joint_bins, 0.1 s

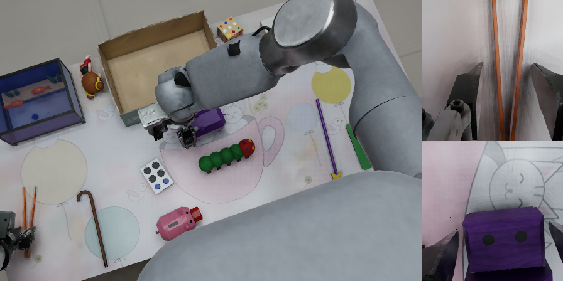R joints 10 87 -104 64 57 -33 -19, 400 17 48, -1 5 -100, 99 12 0, 68. L joints 80 -40 -15 -77 -32 26 15, 287 462 17, 33 -9 -94, -25 -97 0, 35. Camera 99 33 1221, 21 -7 -97, -31 -95 0

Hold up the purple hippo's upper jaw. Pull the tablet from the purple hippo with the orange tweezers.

128 128 128 127 128 129 126 80 127 130 131 129 124 126 128 35
